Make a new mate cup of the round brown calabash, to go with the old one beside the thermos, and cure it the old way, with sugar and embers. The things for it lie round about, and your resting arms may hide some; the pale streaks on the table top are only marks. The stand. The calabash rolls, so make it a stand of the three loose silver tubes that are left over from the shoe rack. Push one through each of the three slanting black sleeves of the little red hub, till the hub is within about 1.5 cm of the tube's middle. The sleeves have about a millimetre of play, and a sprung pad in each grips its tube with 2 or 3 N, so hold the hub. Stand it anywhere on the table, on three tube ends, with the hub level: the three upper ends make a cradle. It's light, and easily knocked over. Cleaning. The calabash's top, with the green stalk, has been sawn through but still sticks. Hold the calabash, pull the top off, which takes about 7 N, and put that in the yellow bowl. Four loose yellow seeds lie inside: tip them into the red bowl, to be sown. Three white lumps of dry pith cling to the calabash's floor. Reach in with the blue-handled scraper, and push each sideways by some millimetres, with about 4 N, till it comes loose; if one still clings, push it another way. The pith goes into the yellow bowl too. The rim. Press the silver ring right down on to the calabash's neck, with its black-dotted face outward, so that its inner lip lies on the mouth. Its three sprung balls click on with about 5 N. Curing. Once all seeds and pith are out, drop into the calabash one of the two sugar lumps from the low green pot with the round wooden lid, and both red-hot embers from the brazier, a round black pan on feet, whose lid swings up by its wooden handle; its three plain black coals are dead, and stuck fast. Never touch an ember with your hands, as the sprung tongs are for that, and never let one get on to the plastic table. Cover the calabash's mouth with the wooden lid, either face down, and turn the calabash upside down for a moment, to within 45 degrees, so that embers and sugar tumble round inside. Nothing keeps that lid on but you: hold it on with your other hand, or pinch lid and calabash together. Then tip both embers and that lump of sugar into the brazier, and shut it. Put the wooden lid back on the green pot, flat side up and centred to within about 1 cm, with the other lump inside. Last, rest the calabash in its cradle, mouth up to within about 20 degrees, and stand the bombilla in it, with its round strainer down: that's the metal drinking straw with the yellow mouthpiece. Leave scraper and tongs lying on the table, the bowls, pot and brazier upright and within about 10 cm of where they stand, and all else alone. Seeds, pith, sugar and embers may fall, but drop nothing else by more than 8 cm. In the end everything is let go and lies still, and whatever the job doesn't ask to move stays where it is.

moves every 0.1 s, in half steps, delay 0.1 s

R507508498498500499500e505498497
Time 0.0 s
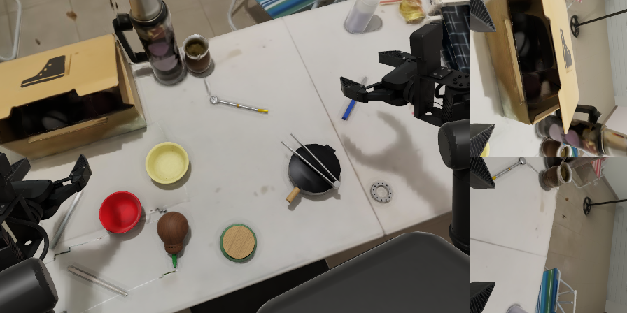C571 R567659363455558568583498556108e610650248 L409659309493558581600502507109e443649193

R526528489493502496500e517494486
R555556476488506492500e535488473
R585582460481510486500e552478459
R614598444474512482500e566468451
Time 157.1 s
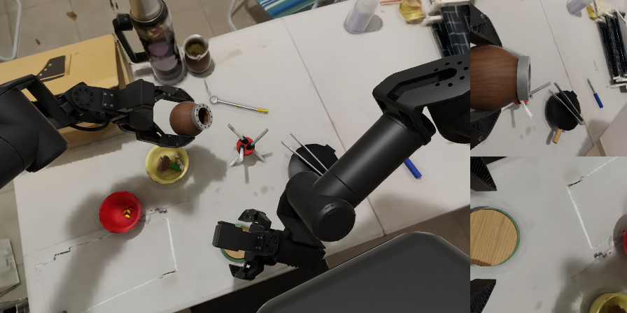C571 R499706267459591509520500598101e582608309 L478664329573567516503521402080e414581247

R502528494
R503520497
R501510498498500499460
R501504498498500499460
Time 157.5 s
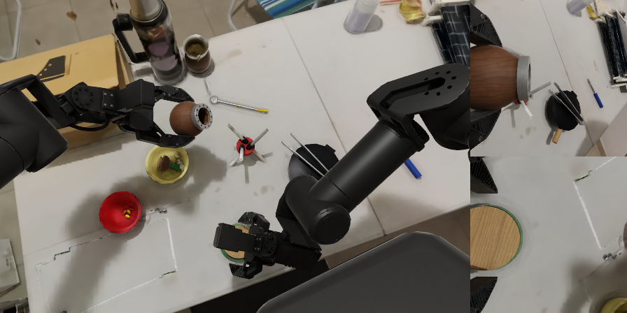C571 R499710266459591509520500598098e582610308 L478664329573567516503521402080e414581247

R501500498500498500460
R502498501500498500460
R502498501502498501460
R501498502502500499460
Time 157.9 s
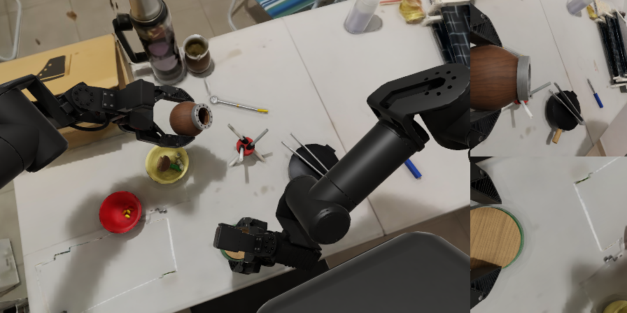C571 R499710266459591508520500598080e582610308 L478664329573567516503521402080e414581247

R502464501
R501428498
R493442502
R493478504
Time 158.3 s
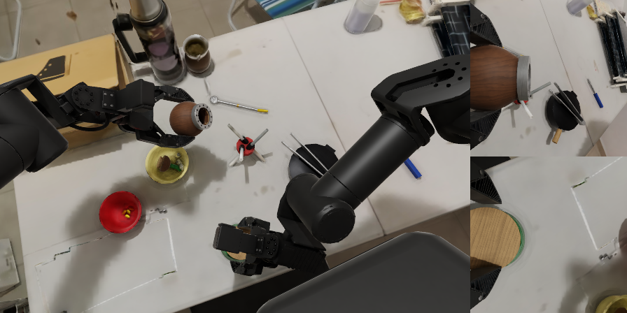C571 R500703265460591508520500598080e582607309 L478664329573567516503521402080e414581247

R501498504
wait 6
R496478522500512500490
R493456544500524500490
R487458561501530502490
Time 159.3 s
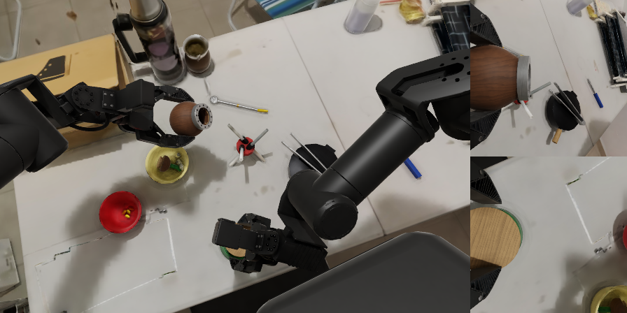C571 R500699268461591511525500597080e583605310 L478664329573567516503521402080e414581247

R485472564499532502490
R489490568499534502490
R487498573501536502490
R491518568500536500490
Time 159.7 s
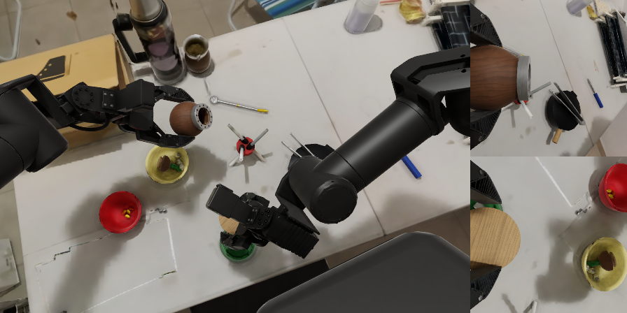C571 R497694282463591520547500588080e586603310 L478664329573567516503521402080e414581247

R490530564500534500490
R494550550500528500490
R495556532498520499490
R499550518499512498490
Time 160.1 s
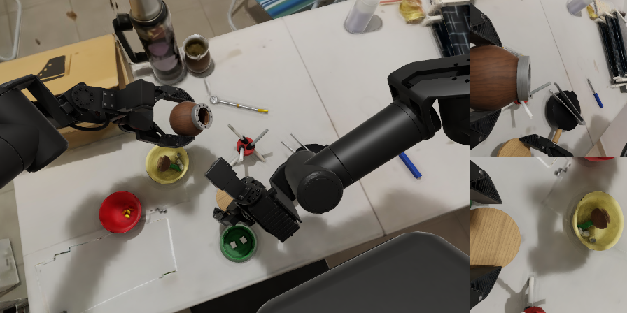C571 R495702295468591528566500575080e586608309 L478664329573567516503521402080e414581247

R501544511501508498490
R500540506
R502536501498504499490
R501528502
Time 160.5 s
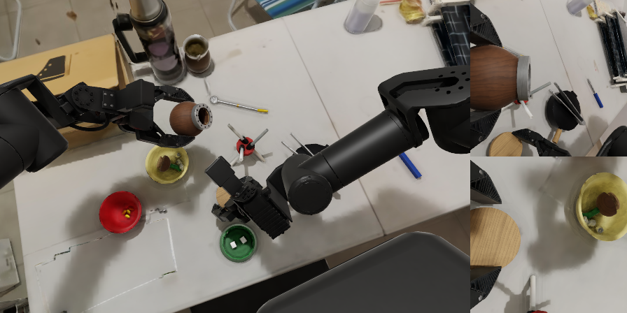C571 R495708297470591529569500573080e584612307 L478664329573567516503521402080e414581247

R500522500
R500520500
R501518498
R502518499
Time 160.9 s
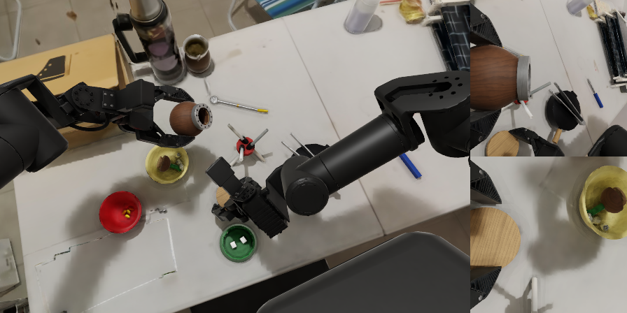C571 R495713297470591529569500572080e583614306 L478664329573567516503521402080e414581247

R501518498
R501516498
R501510496
R502504499
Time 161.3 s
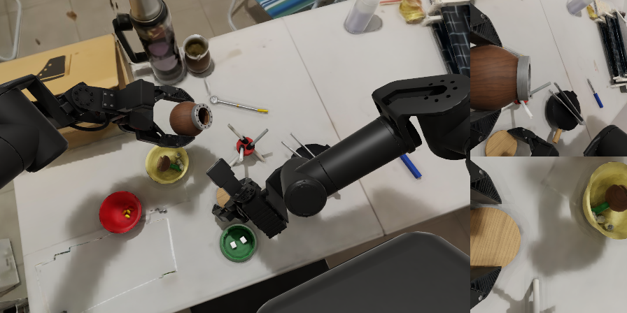C571 R495715297470591529569500572080e583615306 L478664329573567516503521402080e414581247

R501502498
hold
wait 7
R500502500500500500522
R500502500500500500522
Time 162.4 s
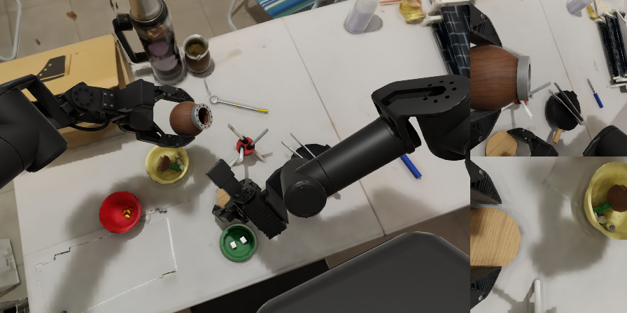C571 R495715297470591529570500572080e583615306 L478664329573567516503521402080e414581247

R500500500500500500519
R500500500500500500509
hold
hold
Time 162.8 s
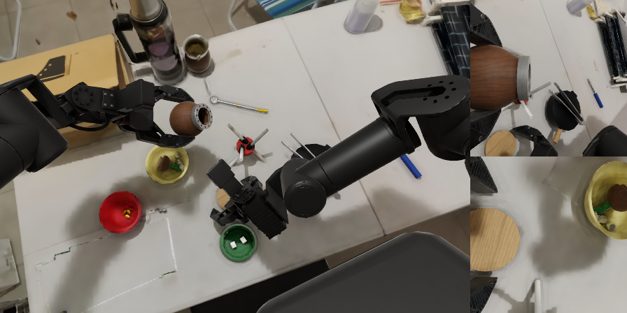C571 R495715297470591529570500572101e583615306 L478664329573567516503521402080e414581247

hold
hold
R505468491500494500460
R510438480500488500460
R507436477500480500460
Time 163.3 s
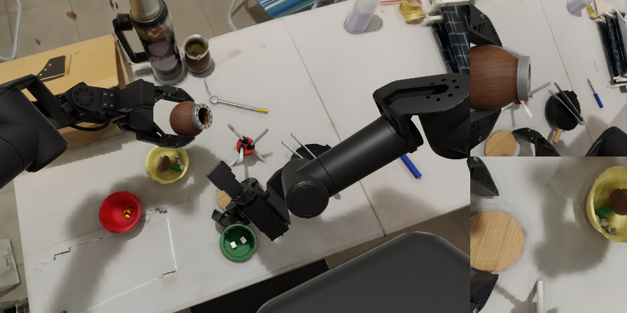C571 R496710294470591527566500575077e584613307 L478664329573567516503521402080e414581247

R503448476501474502467
R504462472501468502481
R509474469500464500490
R508482471501464498500
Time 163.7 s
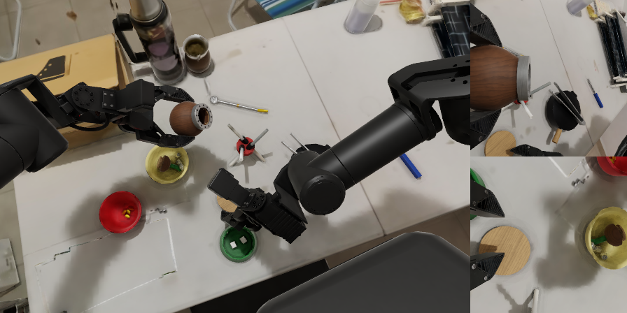C571 R497703287463591519548501588045e587606309 L478664329573567516503521402080e414581247

R506486473502464499500
R507490469502464501500
R508494467500462500500
R508496467501464498500
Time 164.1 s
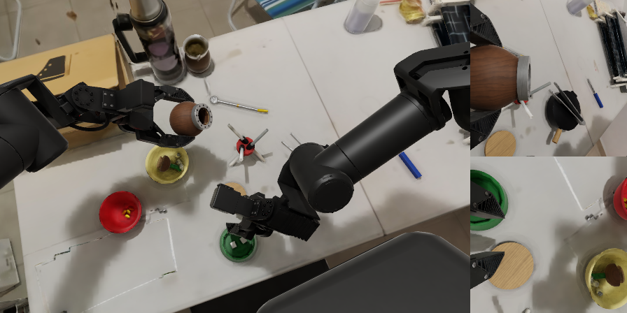C571 R498701281460591511527501596045e587601311 L478664329573567516503521402080e414581247

R506494471502464499500
R506494466502462501500
R507496469502464501500
R507496469500466500500
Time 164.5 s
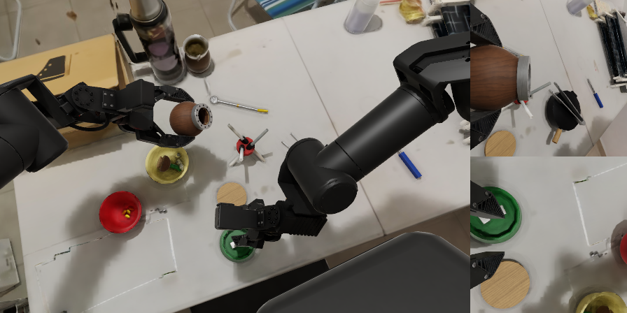C571 R500701274459591500500500600045e585596312 L478664329573567516503521402080e414581247

R505496474501472498500
R505496483502478499500
R503498488500486500500
R503498490500488500500
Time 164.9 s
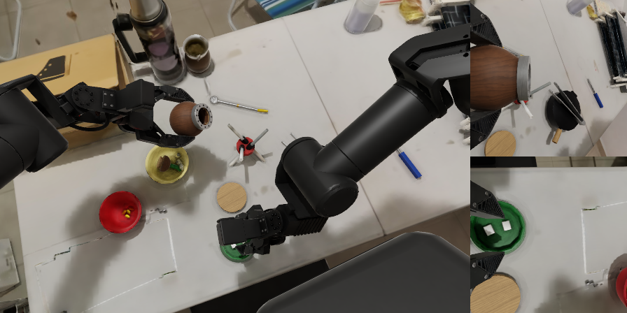C571 R501701269460591493482500598045e582593313 L478664329573567516503521402080e414581247

R503498488500486500500
R504498487500484500500
R504498487502486501500
R504498487502486501500e485484502
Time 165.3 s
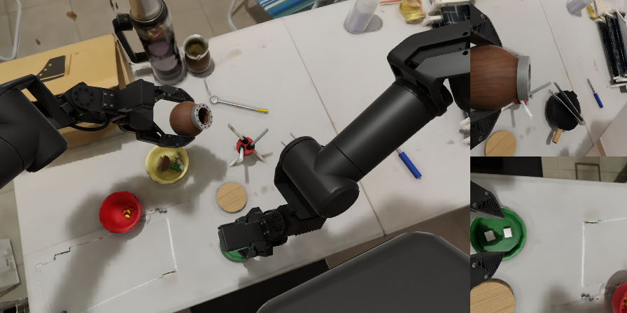C571 R501701267461591489473500596045e581592313 L478664329573567516503521402080e414581247

R503498490501492498500e487486502
hold
hold
R497496503
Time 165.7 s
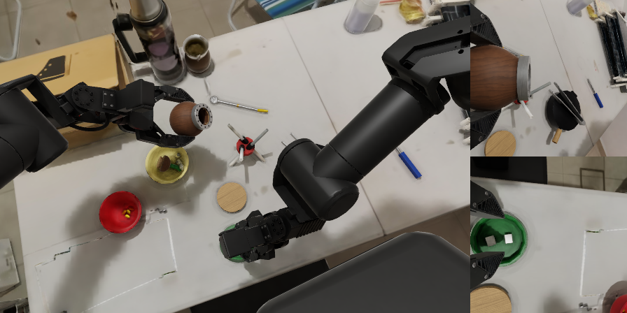C571 R502701265462592487469500595045e579590313 L478664329573567516503521402080e414581247

R497496503
hold
hold
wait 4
R489512495499498502482
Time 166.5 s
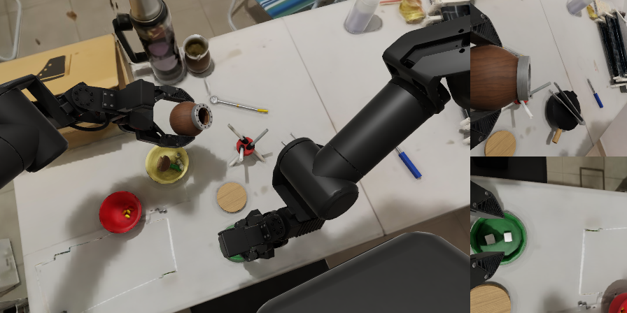C571 R502700265462592488469500595045e578591313 L478664329573567516503521402080e414581247

R478524491499498502482
R482536491498498499486
R490542491498500499495
R497540495
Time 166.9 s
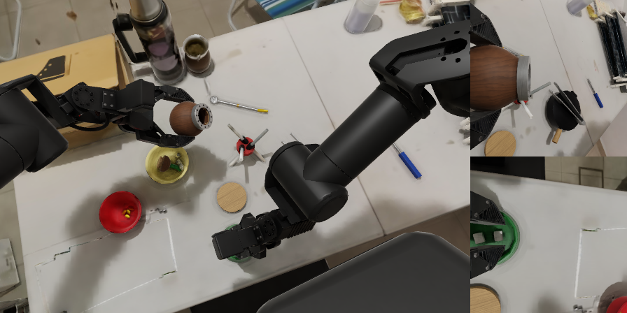C571 R497706265461591487467499595027e575594313 L478664329573567516503521402080e414581247

R504536495
R503528497
R506524495
R505516497500500500473
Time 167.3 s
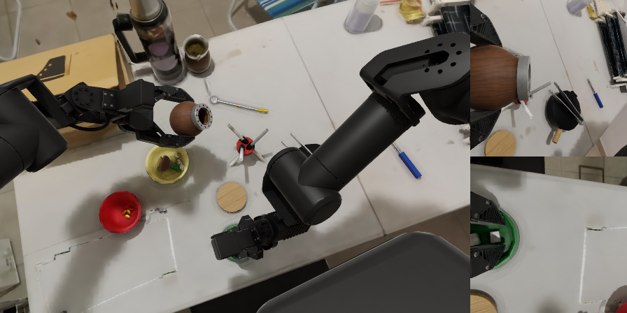C571 R497710264461591487468500595027e574598312 L478664329573567516503521402080e414581247

R504510499500500500473
R502504499498500499482
R504504499499500498486
R504504499501500498486
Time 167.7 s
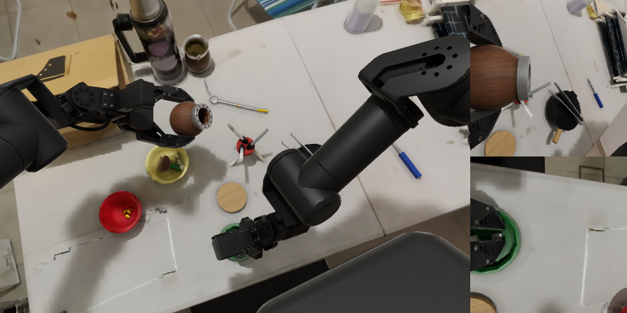C571 R497711264461591487468500595016e574599312 L478664329573567516503521402080e414581247

R504504499500500500486
R504478499
R506454500
R499438502
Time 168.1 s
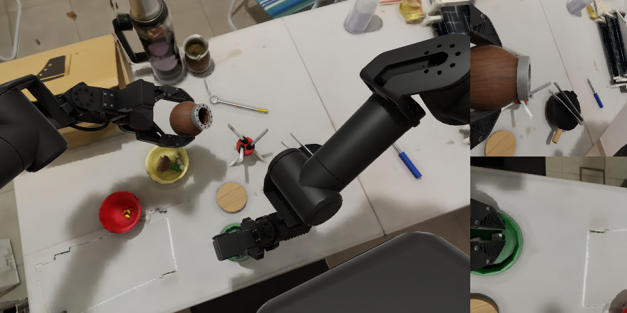C571 R498708264461591486468501595016e575596312 L478664329573567516503521402080e414581247

R497436503
R497460503
R497486503
hold
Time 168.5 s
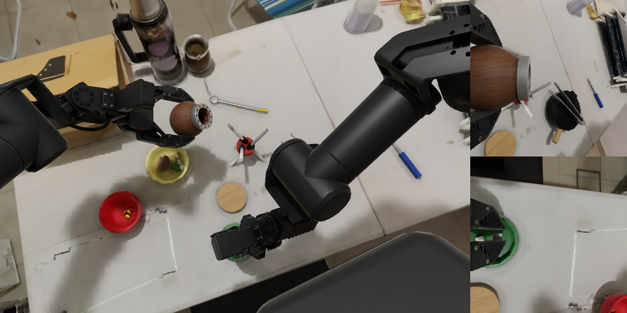C571 R498700264461591486468500595016e577590313 L478664329573567516503521402080e414581246

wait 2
R501476517501508502490 L506508485505494489490
R501452534503518505490 L513514470511486478490
R496460528503514505490 L508518471505490483490
R496460528503512505490 L511518470505492483490
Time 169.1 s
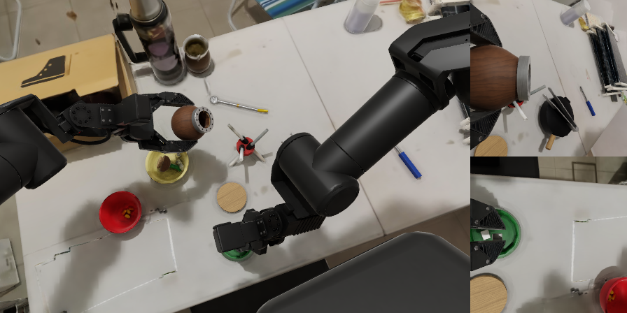C571 R498694269458590491475498597016e581587314 L479666325577559524511525404080e410585242

R498448535502518507490 L515512469511486476490
R495460530502514507490 L509516469504490485490
R496460528503514505490 L511518470505492483490
R498448535503518505490 L517510472511486476490
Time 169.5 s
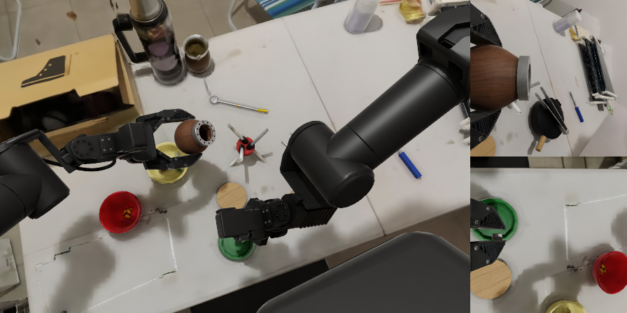C571 R498687273455589496485497599016e586584314 L482667321582548533520529407080e408590237

R494460527502512507490 L506520471504490485490
R495460530502512507490 L509518469505492483490
R500450535502518507490 L515512471511486476490
R495460530503514505490 L506520471504490485490
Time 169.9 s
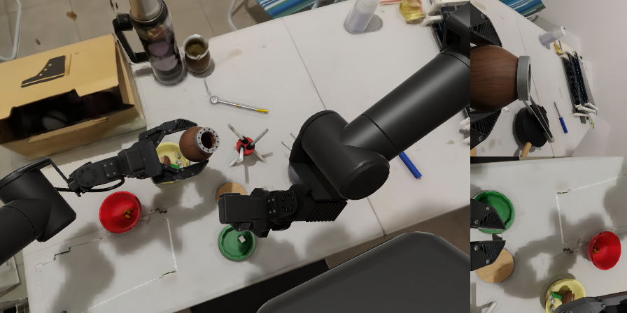C571 R498678279452588502496495600016e592580313 L484669317584533543532533411080e407596232

R496460528503514505490 L508518471504490485490
R498448537502518507490 L510512474511486476490
R496460528502512507490 L508520471504492485490
R497464526503512505490 L509520476504492487490
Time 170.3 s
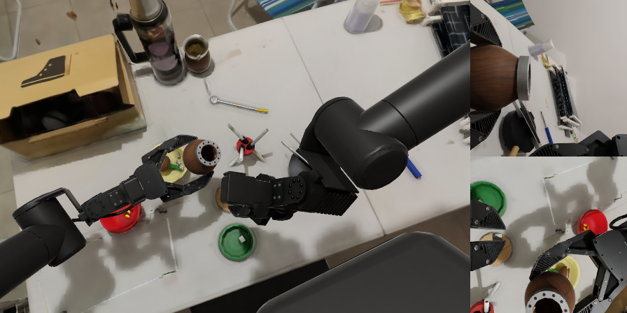C571 R498670286449586509507494600016e597576312 L486672311584519551543532416080e408605229

R499462525503514505490 L509506482509488482490
R495458530503514505490 L513518470505490483490
R497476516501506502490e507480496 L507514483503496490490
R496478515503506503490 L505508489504496493490
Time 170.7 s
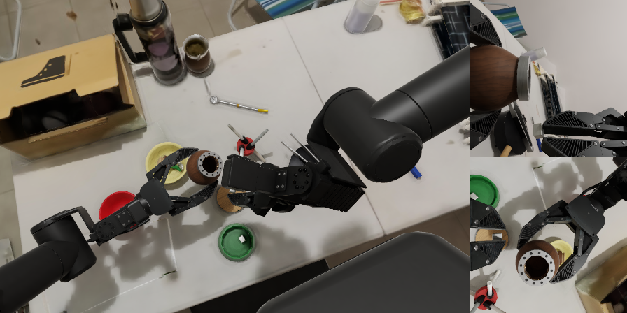C571 R498663290448584514516493598016e600573311 L487674307582508557552531421080e410612227

R500482515501508502490 L505506491505494491490
R500482513501506502490 L508508486503496490490
R500482513501504502490 L505506489502496492490
R499484510501504502490 L505504491502496494490
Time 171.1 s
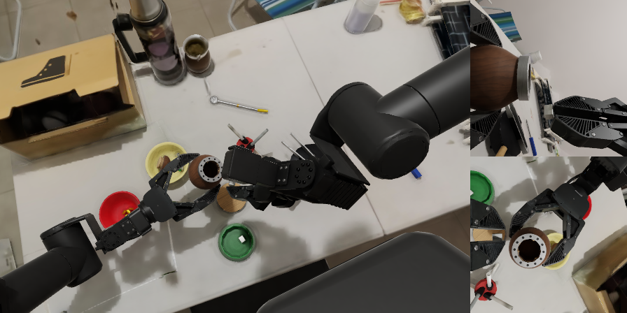C571 R498660293448584518520492598016e601571311 L488675305580502560557531423080e413617227

R499486510501506502490 L505506491502498494490
R498486508 L505504491504498495490
R497484510499504502490 L504506493504496495490
R498488508 L504504495
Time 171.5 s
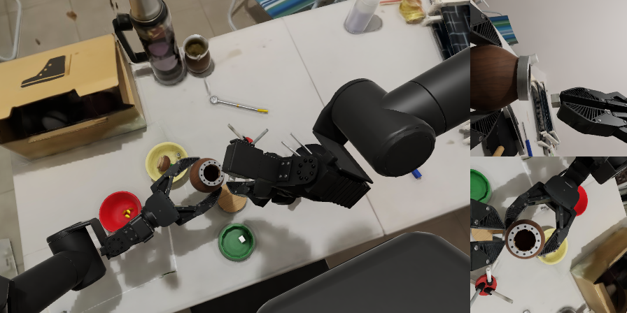C571 R498657295448583519523492597016e602570310 L488675304579498562559530425080e414619226

R498494506 L503502497
hold
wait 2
R479504506
R466508511
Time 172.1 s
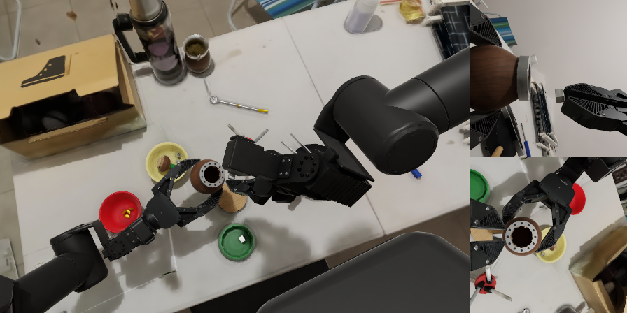C571 R497656296447583520524492597016e602570310 L489676303578497562560530426080e415621226

R467510507
R474512503
R476512503
R480510503
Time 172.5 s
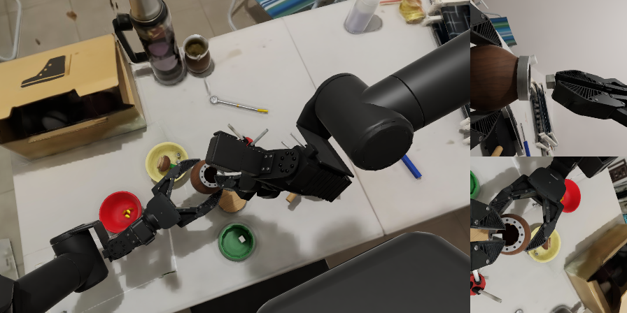C571 R491658298447583520524492597016e596570312 L489676303578497562560530426080e415621226

R483508501
R489506501
R492508500
R491512502
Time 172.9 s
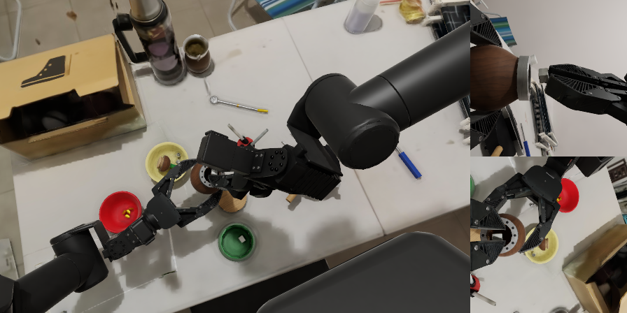C571 R488659298447583520524492597015e593571312 L489676303578497562560530426080e415621226

R492514500
R494514500
R496510499500500500514
R499506498500500500513
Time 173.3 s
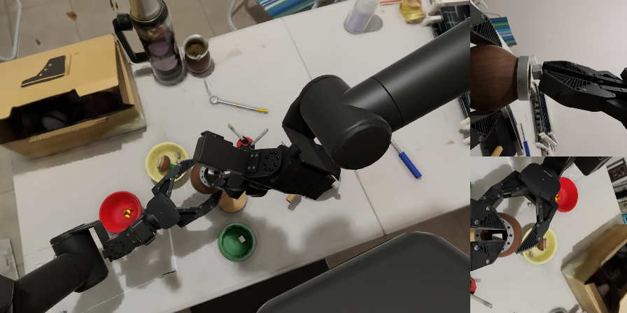C571 R487660299447582520524492597016e592572313 L489676303578497562560530426080e415621226

R501506498500500500511
R501506496
R503504497
R503504497
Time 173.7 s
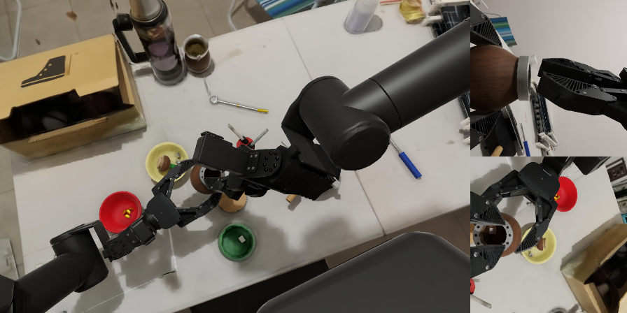C571 R486661299447582521525492597027e591572313 L489676303578497562560530426080e415621226

R501504496
R501504496
R503504497
R502504499
R501504496
R501504496
R502504499
R502504499
R501504496
R501504496
R502504499
R502504499
R501504496
R501504496
R502504499
R502504499
R501504496
R501504496
R502504499
R502504499
R501504496
R501504496
R502504499
R502504499
R501504496
R501504496
R502504499
R521492500498504499533
R539478501499508502533
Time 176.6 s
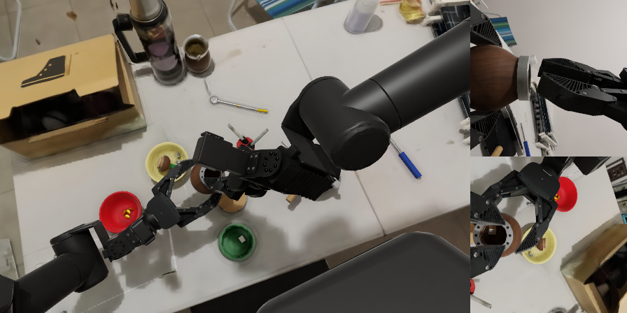C571 R488660298447582520525492596035e594573312 L489676303578497562560530426080e415621226

R557492506499512502524
R564514508499514504509
R552520507499510502500
R554528501498510501500
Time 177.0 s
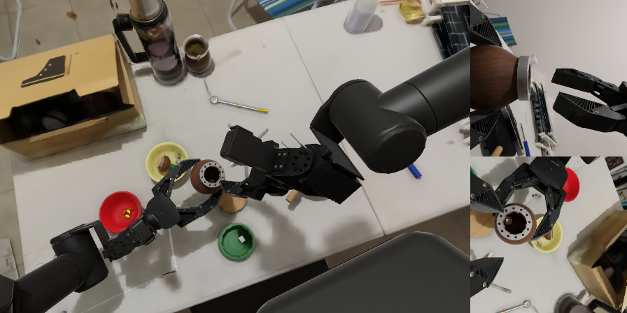C571 R499660301447581525534492594060e605574309 L489676303578497562560530426080e415621226

R559532505498512501500
R566540503496514501500
R563538504498514501500
R568540503498514501500
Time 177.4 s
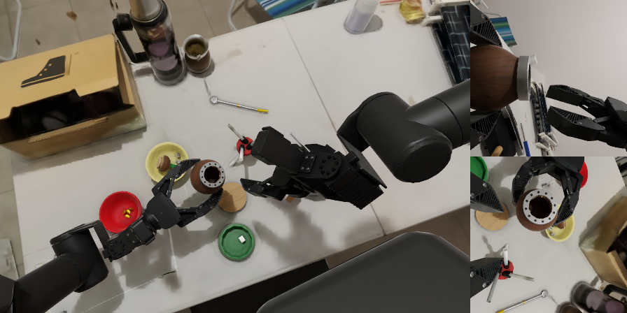C571 R508665303447580530541493591060e616579305 L489676303578497562560530426080e415621226

R564538502495514503500
R564538502495514503500
R567538505498514501500
R564538502498514501500
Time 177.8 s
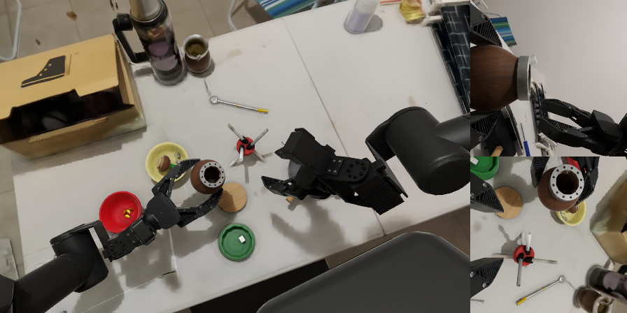C571 R521671306449579534549495587060e628583297 L489676303578497562560530426080e415621226

R564538502495514503500
R566538501495516503500
R565536504498516501500
R564538502498514501500
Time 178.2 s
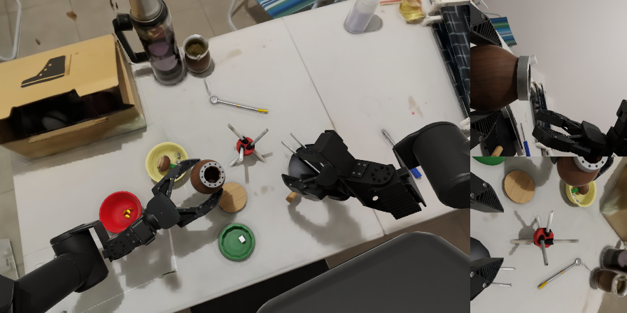C571 R533678308450578539558496581060e639586286 L489676303578497562560530426080e415621226

R565538504497514503500
R563536504496514501500
R543526502496510499500
R531520501498506501500
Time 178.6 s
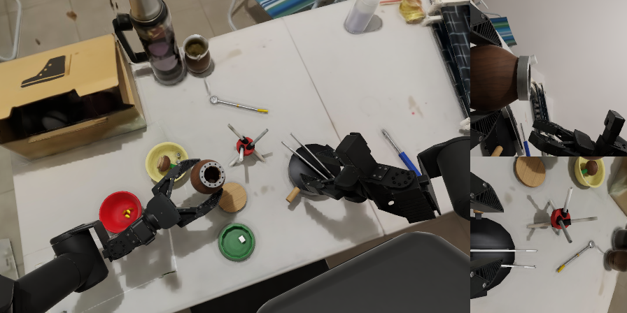C571 R545684309453578542565499576060e647587275 L489676303578497562560530426080e415621226

R531518501499506502500
R535520500498508499500
R525518499498506499500
R521514500
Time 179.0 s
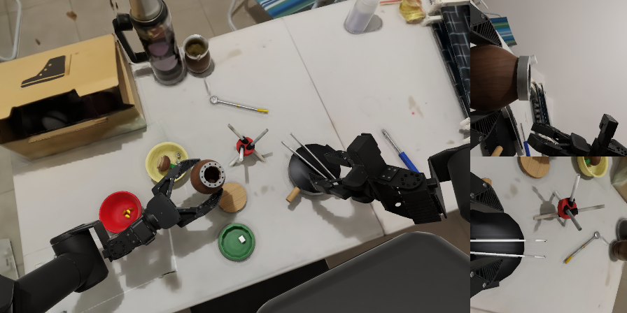C571 R550686310453577544568499573060e649588271 L489676303578497562560530426080e415621226

R517512499498504499500
R517512499
R515512498499504502500
R517512499
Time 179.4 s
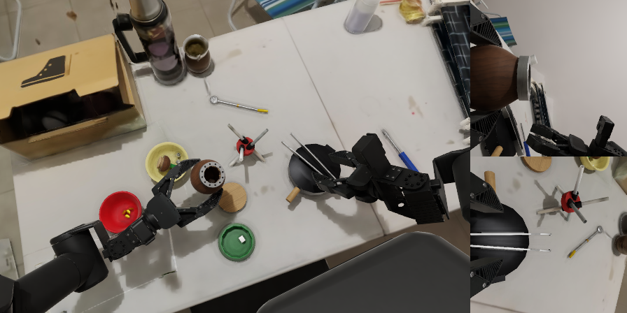C571 R553688311454576545570500571060e650588269 L489676303578497562560530426080e415621226

R516512496
R509506496
R503504497
R501504496
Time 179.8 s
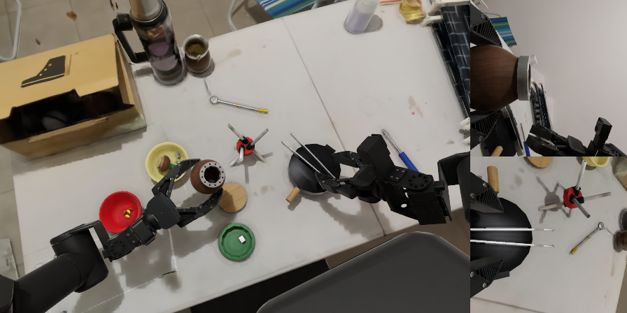C571 R555689311454576545571500571060e650587267 L489676303578497562560530426080e415621226

R501504496
R501504496
R501504496
R501502496
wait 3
R483520514500504500486
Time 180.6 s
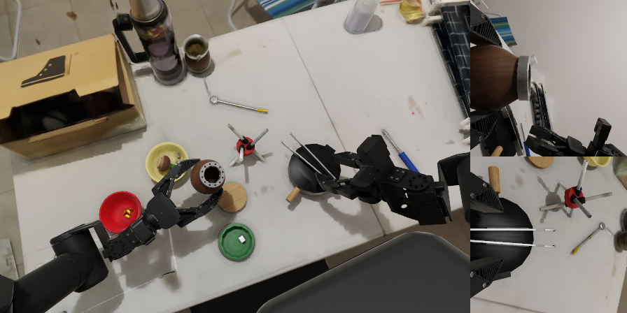C571 R555689311454577545571500571060e649588271 L489676303578497562560530426080e415621226

R467540528500508500486
R469536520499504498489
R478532510
R480530517
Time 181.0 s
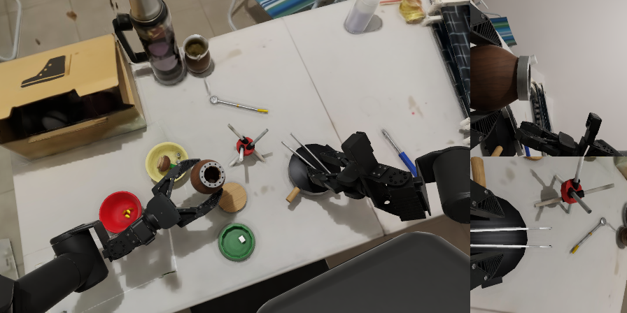C571 R550695315457577547573500568047e643590280 L489676303578497562560530426080e415621226

R483524516
R490514512
R496506505502502501479
R499502502502502501479
